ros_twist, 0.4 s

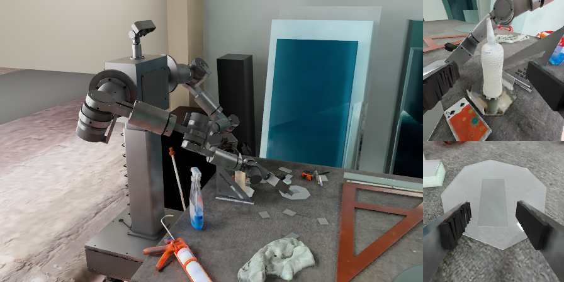R 713 33 20, 53 56 -64, 73 -68 1, 52. L 419 38 164, 69 -67 -27, -70 -72 0, 80. Camera 933 -1679 896, -32 88 -34, 94 34 0

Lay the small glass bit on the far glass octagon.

right_twist: {linear: {x: -0.038, y: -0.034, z: 0.127}, angular: {x: 0.00, y: 0.00, z: 0.00}}
right_gripper: {position: 0.052}
left_twist: {linear: {x: 0.000, y: 0.000, z: 0.000}, angular: {x: 0.00, y: 0.00, z: 0.00}}
left_gripper: {position: 0.080}
